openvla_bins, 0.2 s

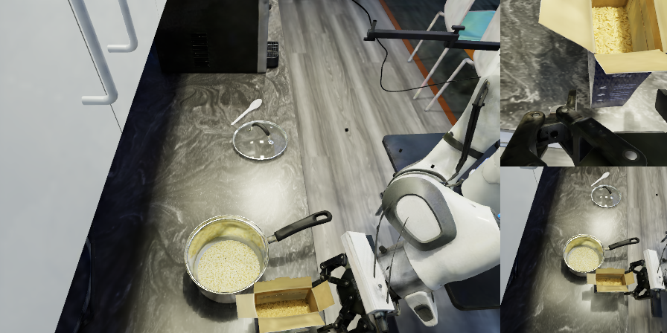R 125 275 649, -70 54 48, -13 -74 66, 78. Camera 739, 0 -65 -76

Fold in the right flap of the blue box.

133 117 116 128 127 128 141
